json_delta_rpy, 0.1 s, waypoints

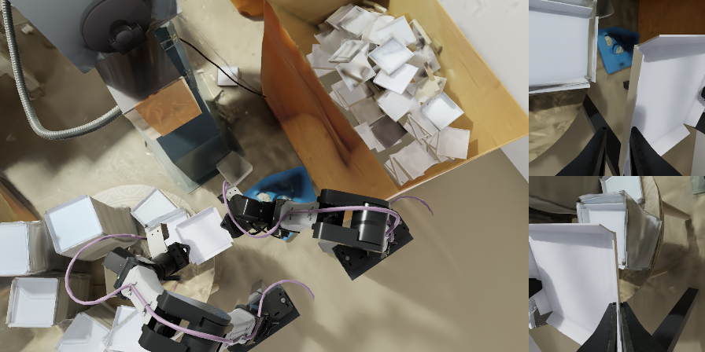R 257 131 250, 27 63 -73, 4 -76 -65, 2. L 256 264 264, 13 -44 -89, -9 -90 43, 17. Camera 146 71 1319, 16 -10 -98, -54 -84 0

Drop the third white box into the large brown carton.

{"right": {"position": {"x": 4.6, "y": -56.3, "z": -5.7}, "rotation": {"roll": -3.5, "pitch": 1.2, "yaw": -4.2}, "grip": 0.00}, "left": {"position": {"x": 1.4, "y": 33.6, "z": 1.9}, "rotation": {"roll": 7.8, "pitch": 1.6, "yaw": 4.1}, "grip": 0.18}}
